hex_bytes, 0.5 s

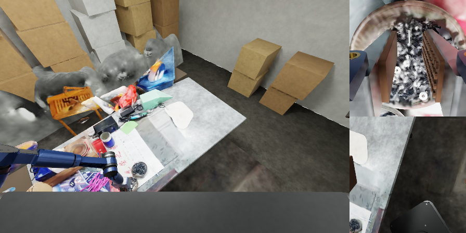R 509 310 226, 1 82 57, 78 35 -51, 75. L -299 999 210, -1 100 0, -100 -1 -4, 19. Base. Camera 1049, 0 78 63, 100 0 0

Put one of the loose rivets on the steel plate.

80080080080080080000B7FA80A84A7FE7FF7E6C2D800800800
